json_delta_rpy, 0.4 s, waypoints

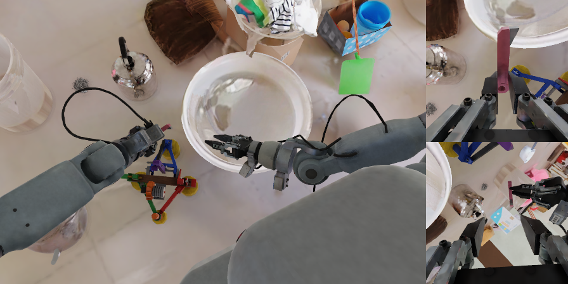R 370 -55 346, 70 61 -36, -28 70 66, 49. L 479 86 299, 38 -45 -81, -92 -15 -35, 13. Camera 110 68 1198, 28 -14 -95, -44 -90 0

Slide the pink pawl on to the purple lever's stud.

{"right": {"position": {"x": -0.1, "y": -0.1, "z": -0.1}, "grip": 0.50}, "left": {"position": {"x": -57.2, "y": -62.9, "z": 5.0}, "rotation": {"roll": -3.0, "pitch": 7.7, "yaw": 0.6}, "grip": 0.00}}
